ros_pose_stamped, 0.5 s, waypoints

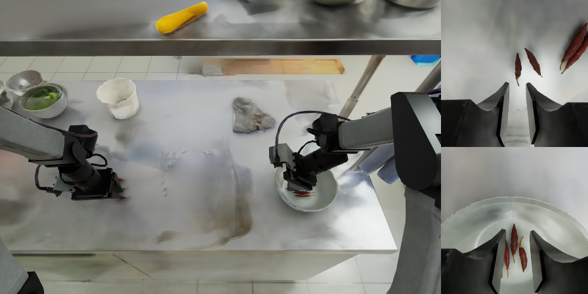R 373 -206 37, 1 57 -82, 100 -2 1, 30. L 306 302 33, 4 0 -100, 99 12 4, 21. Camera 23 -28 700, 58 4 -82, 7 -100 -1
right_pose: {position: {x: 0.3728, y: -0.2064, z: 0.0374}, orientation: {x: -0.680, y: -0.670, z: -0.215, w: 0.208}}
right_gripper: {position: 0.0296}
left_pose: {position: {x: 0.3057, y: 0.3022, z: 0.0329}, orientation: {x: 0.665, y: 0.747, z: 0.014, w: 0.012}}
left_gripper: {position: 0.0206}

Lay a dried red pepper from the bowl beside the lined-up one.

right_pose: {position: {x: 0.3672, y: -0.2063, z: 0.0197}, orientation: {x: -0.680, y: -0.670, z: -0.201, w: 0.219}}
right_gripper: {position: 0.0293}
left_pose: {position: {x: 0.3072, y: 0.3013, z: 0.0241}, orientation: {x: 0.662, y: 0.750, z: 0.005, w: 0.007}}
left_gripper: {position: 0.0215}
